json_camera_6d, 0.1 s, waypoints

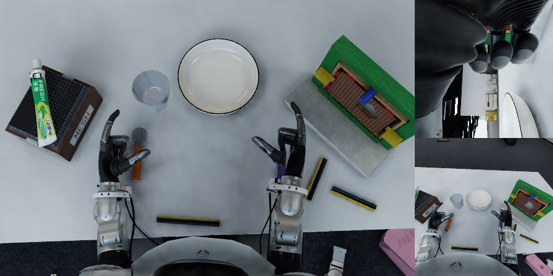R 126 -26 870, -69 -72 -6, -70 68 -22, 84, tips -5 -42 139, -7 -148 131, 13 -74 87, 27 -78 83, 40 -81 75. L -145 -7 887, 79 -61 -11, -57 -78 26, 85, tips -15 44 135, -17 151 126, 5 79 82, 19 82 79, 34 82 75. Camera 947, 0 -25 -97
{"right": {"position": [0.126, -0.026, 0.870], "rotation": [-0.200, 0.109, 0.974, -0.699, 0.681, -0.220], "gripper": 0.084, "thumb": [-0.005, -0.042, 0.139], "index": [-0.007, -0.148, 0.131], "middle": [0.013, -0.074, 0.087], "ring": [0.027, -0.078, 0.083], "little": [0.040, -0.081, 0.075]}, "left": {"position": [-0.145, -0.007, 0.887], "rotation": [0.242, 0.144, 0.960, -0.567, -0.781, 0.260], "gripper": 0.085, "thumb": [-0.015, 0.044, 0.135], "index": [-0.017, 0.151, 0.126], "middle": [0.005, 0.079, 0.082], "ring": [0.019, 0.082, 0.079], "little": [0.034, 0.082, 0.075]}}

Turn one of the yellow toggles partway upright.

{"right": {"position": [0.125, -0.022, 0.867], "rotation": [-0.204, 0.165, 0.965, -0.635, 0.728, -0.259], "gripper": 0.084, "thumb": [-0.005, -0.042, 0.139], "index": [-0.007, -0.148, 0.131], "middle": [0.013, -0.074, 0.087], "ring": [0.027, -0.078, 0.083], "little": [0.040, -0.081, 0.075]}, "left": {"position": [-0.145, -0.007, 0.887], "rotation": [0.242, 0.144, 0.960, -0.567, -0.781, 0.260], "gripper": 0.085, "thumb": [-0.015, 0.044, 0.135], "index": [-0.017, 0.151, 0.126], "middle": [0.005, 0.079, 0.082], "ring": [0.019, 0.082, 0.079], "little": [0.034, 0.082, 0.075]}}
